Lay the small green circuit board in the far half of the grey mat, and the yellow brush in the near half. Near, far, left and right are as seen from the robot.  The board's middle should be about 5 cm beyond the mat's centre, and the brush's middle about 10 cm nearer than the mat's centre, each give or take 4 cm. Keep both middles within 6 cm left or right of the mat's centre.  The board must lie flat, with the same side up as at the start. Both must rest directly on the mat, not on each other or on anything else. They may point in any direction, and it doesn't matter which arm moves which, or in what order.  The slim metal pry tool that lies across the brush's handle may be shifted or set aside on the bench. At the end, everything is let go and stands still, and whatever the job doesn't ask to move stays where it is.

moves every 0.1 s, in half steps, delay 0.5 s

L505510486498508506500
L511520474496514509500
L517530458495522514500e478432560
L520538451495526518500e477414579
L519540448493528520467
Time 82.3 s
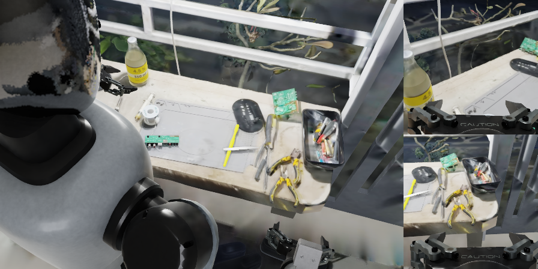C554 R565707337530559575594495466102e468670229 L445700456568552551560500420101e331656357

L521540446493528520467
L519542445492528521476e507420598
L521540446493528520493e519404613
L519544448493530520500
L517544451493528520500
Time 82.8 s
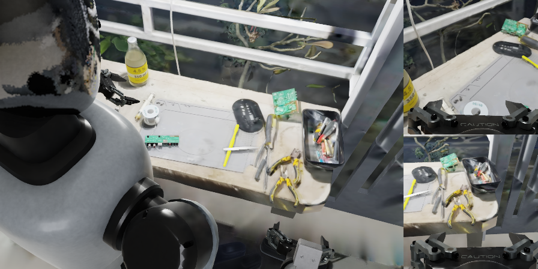C554 R565707337530559575594495466102e468670229 L450705447570561537545503411097e328644368

L507526476497516515500
L500530478499516516500e582408589
L510532475496516512500
L515526481498518510500
L511518488497510508500
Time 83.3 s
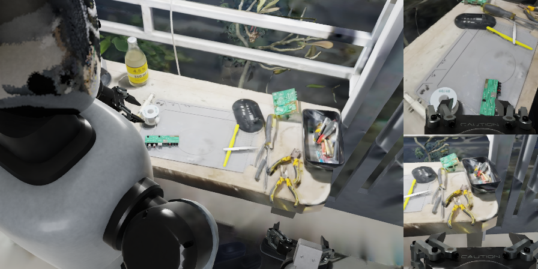C554 R565707337530559575594495466102e468670229 L457715434565574516521502402069e334623393

L509516494498508506500
L508516499499508504500
L509516501499508504500
L507514500499506504500
L507512500499506504500
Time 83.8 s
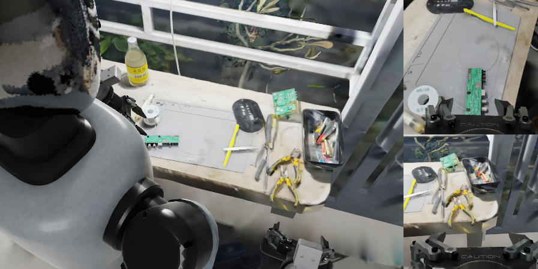C554 R565707337530559575594495466102e468670229 L460722427558581504507500400069e353601417

L507512500499506504500
L509512501499506504500
L504508501
hold
hold
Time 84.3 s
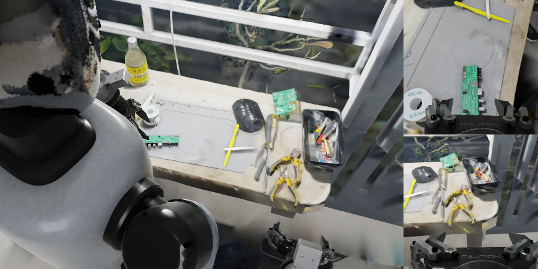C554 R565707337530559575594495466102e468670229 L462726426555584500501499400069e362599422

hold
hold
L508518503500498500500
L511534505500494500500
L516546509500494500500
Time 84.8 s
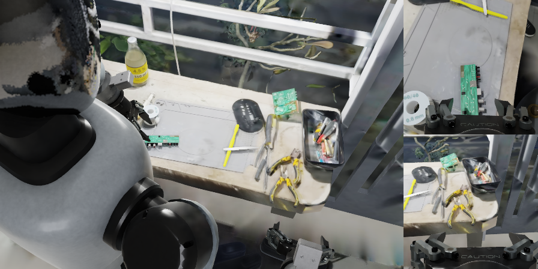C554 R565707337530559575594495466102e468670229 L463728426553585498498499400069e367599425

L521550508500494500500
L520540507
L517528504
L511516505
L505510503
L502504504502498501460
L502502501500500500460
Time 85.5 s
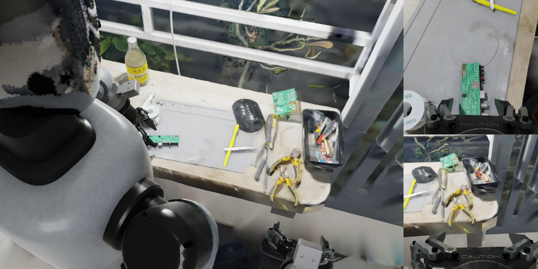C554 R565707337530559575594495466102e468670229 L467738427553585499502498400069e374603430

L503500500500500500460
L500500500500500500461
L500500500500500500462
L500500500500500500462
L499500502500500500462
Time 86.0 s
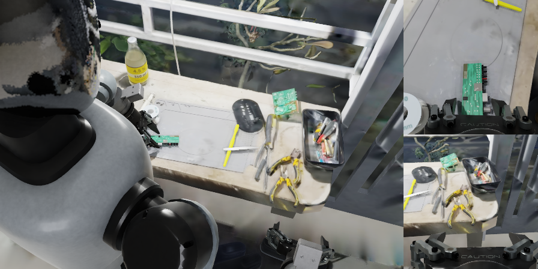C554 R565707337530559575594495466102e468670229 L469741427553585500502499400049e379606432

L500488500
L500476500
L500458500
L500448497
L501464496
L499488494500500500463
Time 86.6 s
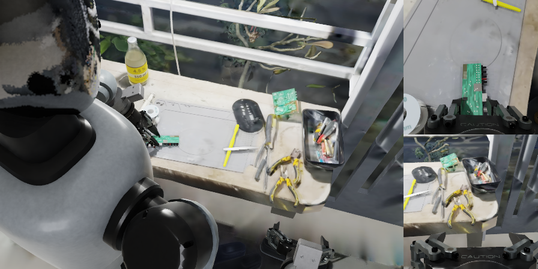C554 R565707337530559575594495466102e468670229 L469741427553585500502498400039e378606432

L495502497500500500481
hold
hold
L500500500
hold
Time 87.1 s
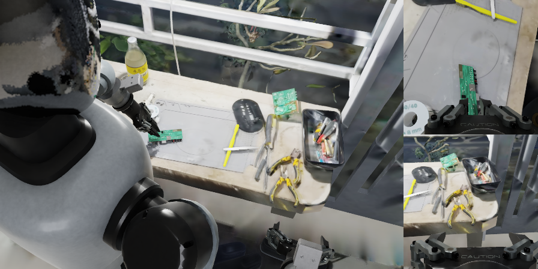C554 R565707337530559575594495466102e468670229 L469732428553585500502499400011e374601430

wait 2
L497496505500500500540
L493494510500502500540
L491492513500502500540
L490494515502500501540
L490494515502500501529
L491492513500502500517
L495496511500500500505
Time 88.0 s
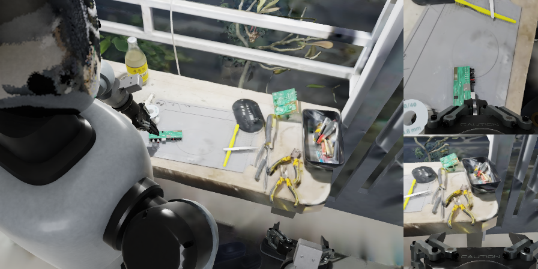C554 R565707337530559575594495466102e468670229 L469732428553585500502499400018e373601429

L497500508
hold
hold
hold
L502514504500496500500
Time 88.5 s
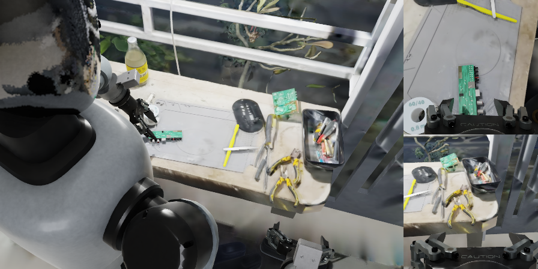C554 R565707337530559575594495466102e468670229 L467730430553585499500499400068e371600428

L507530507500494500500
L515538506500494500500
L520540507500494500500
L518532505
L515522506
L514512505
L509508501
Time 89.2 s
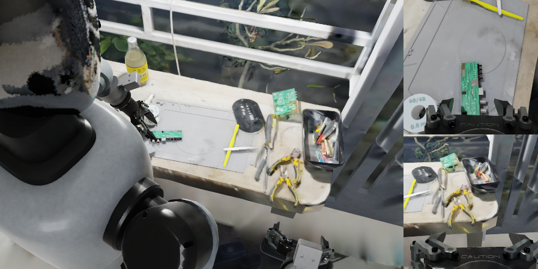C554 R565707337530559575594495466102e468670229 L467735431553585501504498400068e373602429

L506502502500500500460
L504500501500500500460
L504498501501500498460
L503500500501500498461
L503498500500502500462
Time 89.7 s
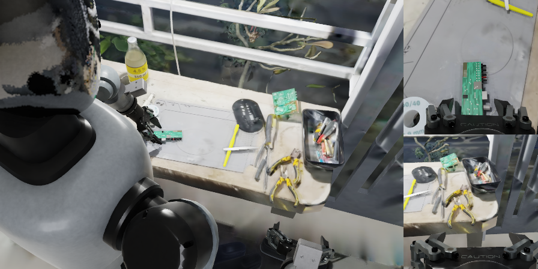C554 R565707337530559575594495466102e468670229 L470741432552585502506498400068e380606433

L501498498500502500462
hold
L503486500
L503474500
L504456498
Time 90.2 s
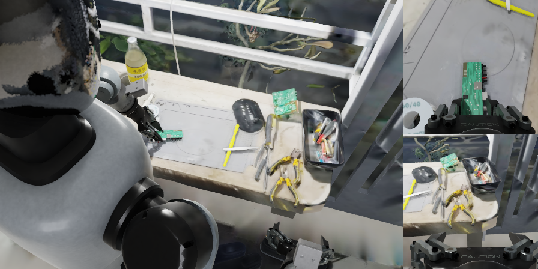C554 R565707337530559575594495466102e468670229 L471742432553585502507499400039e380606433

L501448496
L503466495
L502488494
L499500494
hold
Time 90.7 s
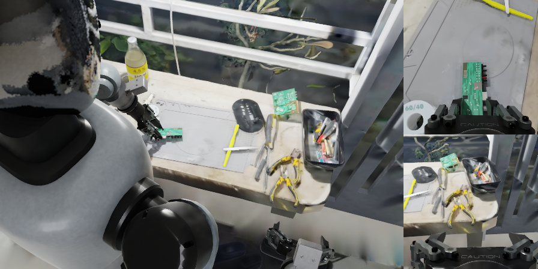C554 R565707337530559575594495466102e468670229 L471738433552585502506499400039e379605432

hold
hold
hold
L525498510
L547496523
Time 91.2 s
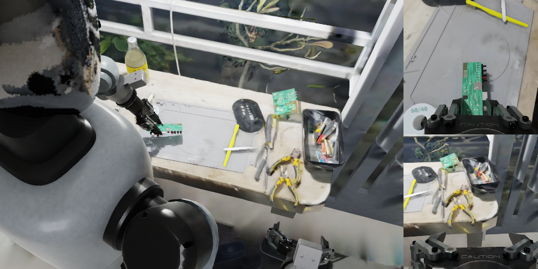C554 R565707337530559575594495466102e468670229 L471733432553585502506499400039e377601431

L566494539
L566498541
L561498538
L561498538
L564498538
L565496540
L560504537
L552512534
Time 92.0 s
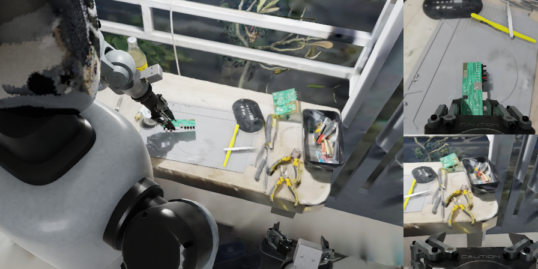C554 R565707337530559575594495466102e468670229 L483732438553585501506498400039e387602434

L542514527
L534510524
L524506514
L511512508
L505518503
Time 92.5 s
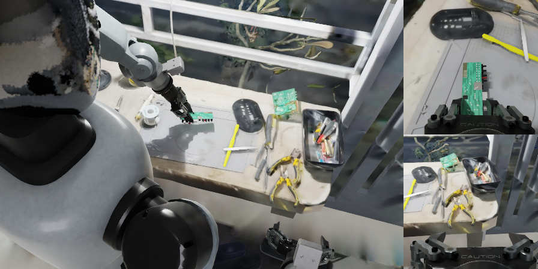C554 R565707337530559575594495466102e468670229 L498733446553585501506498400039e399604437

L506518502
L508514503
L508512503
L506512502
L506512502
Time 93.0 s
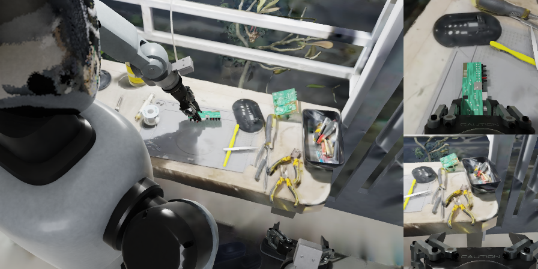C554 R565707337530559575594495466102e468670229 L503736449553585502506498400039e406607438

L506508502
L506502502500500500530
L506500502500500500530
L504500501500500500527
L503500500500500500510
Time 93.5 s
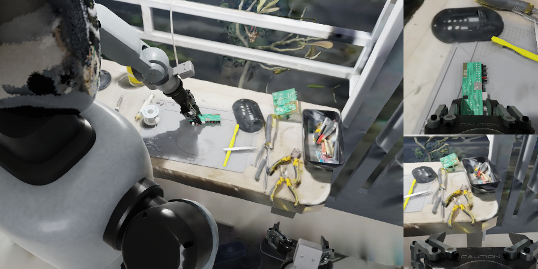C554 R565707337530559575594495466102e468670229 L504740450552585502506498400039e408609438

hold
hold
hold
hold
hold
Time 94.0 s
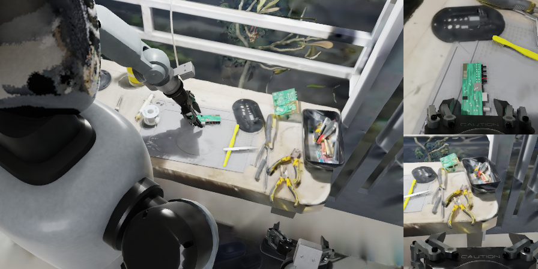C554 R565707337530559575594495466102e468670229 L504741450552585502506498400067e409610438

hold
R496504517497490498500 L491482499
R493506531495480497500 L481464499
R490508546493472495500e596488467 L470446501
R488512552490468493500e612486469 L461442497
R489510534493478495500 L473462496
R491508530495482497500 L467468501
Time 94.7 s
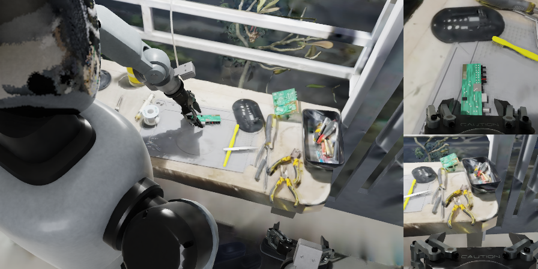C554 R565707337530559575594494467102e470670228 L504741450552585502506498400068e408609438

R491510538493478495500 L452462506
R491508540493476495500e591490495 L451456514
R491510540492474497500e598484500 L449464513
R489512544492472494500 L443466519
R494508537493478495500 L451474517
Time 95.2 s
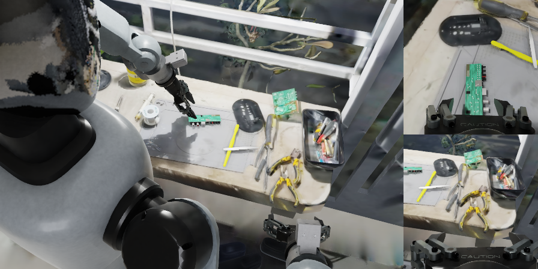C554 R562709347516562576599489489102e490668223 L498729450553585502506499400068e398602436

R490510542493474495500 L456478513
R488512552490468493500 L454476514
R490512559489464492500e634466545 L459478517
R489512561490464493500e632460556 L468484511
R491514558490464493500 L483492503
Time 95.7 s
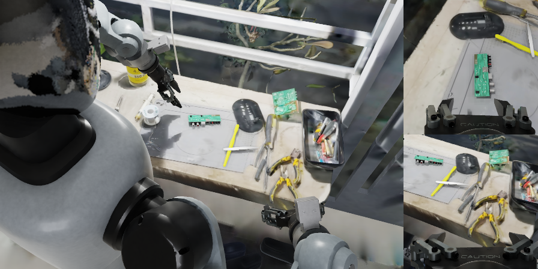C554 R559711358502567574598485511102e513666225 L486720455552585502506499400068e385595432

R489514558489464492500 L493498500
R492512560490464490500 L498500496
R491510562491464491500
R494510561490464493500
R491508565490464493500
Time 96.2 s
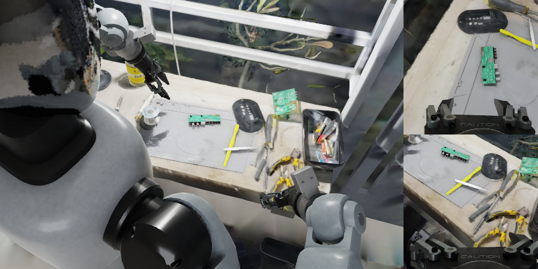C554 R554714371484573566589482541102e540661235 L477715459552585502506499400068e376593429

R493508566491464491500
R491508565491464491500
R492508563490466493460e534492612
R491510565490466493460e533480613
R494510561490466493460
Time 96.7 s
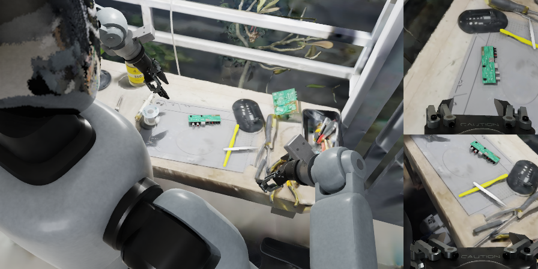C554 R549719385470581551569482570102e559661258 L476715459552585502506498400068e376593428

R491512562490466493460
R492514560490466493470 Le507490500
R491514558490466493481e509460613 Le507490500
R498510538493480495494e515452569
R505512528493484493500
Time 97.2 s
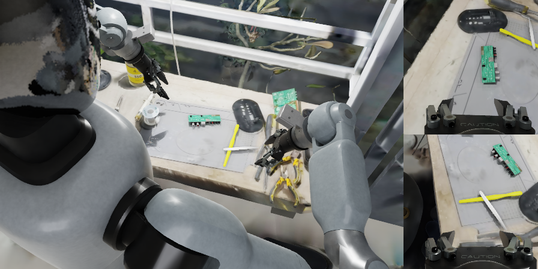C554 R545721400461586532541485590068e566662287 L476715458552585502506498400068e376593428

R499518526492480494500
R487516532495480497500
R500512522497488498500e503464541
R501514508495490497500e509458529
R505514503496490495500
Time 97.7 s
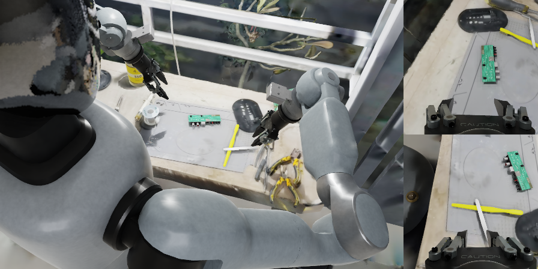C554 R541725412459590515515491598033e568656312 L476715459552585502506498400068e376592428

R497514505498490496500
R496512502497492498500
R498510503498494499500e506466519
R499510504498494499500e509460519
R508510499496494495500
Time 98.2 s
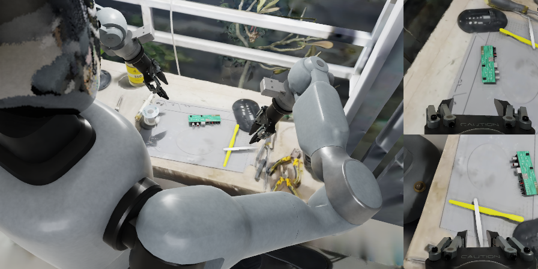C554 R539729417461592505501495600033e567650323 L476715458552585502506498400068e377592428

R500508503498494496500
R499506502e502482511
Re504482505
R507498500
R504500501
